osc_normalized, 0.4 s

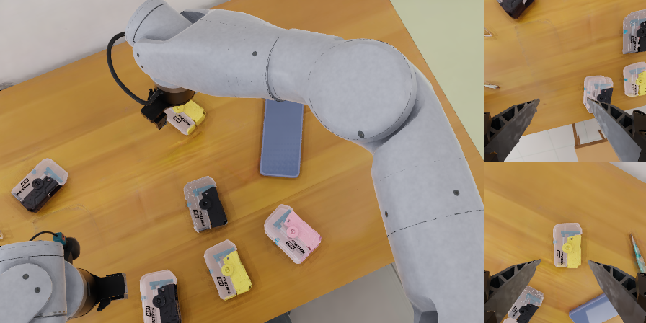R 516 -70 69, 3 3 -100, 43 -90 -1, 77. L 258 177 117, 0 0 -100, -26 -97 0, 78. Camera 143 -25 987, 24 -11 -96, -41 -91 0

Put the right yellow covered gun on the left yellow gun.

[0.037, -0.001, -0.010, -0.003, 0.007, 0.016, -0.99, 0.000, 0.000, 0.000, 0.000, 0.000, 0.000, -1.00]
